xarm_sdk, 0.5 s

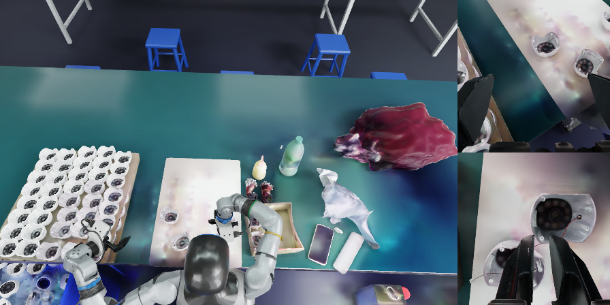R 218 -25 90, -25 3 -97, -21 97 8, 13. L 169 334 232, 70 -43 -57, -51 -86 2, 82. Camera -148 -29 1180, 57 -1 -82, 1 -100 2
right.set_servo_cartesian([217.9, -24.7, 89.9, 175.0, -13.9, -166.9])
right.set_gripper_position(132)
left.set_servo_cartesian([168.5, 334.5, 231.9, 177.8, -55.1, -28.9])
left.set_gripper_position(850)

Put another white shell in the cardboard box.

right.set_servo_cartesian([215.0, -30.1, 84.3, 180.0, -13.4, -158.5])
right.set_gripper_position(124)
left.set_servo_cartesian([168.6, 334.4, 232.0, 177.9, -55.1, -29.0])
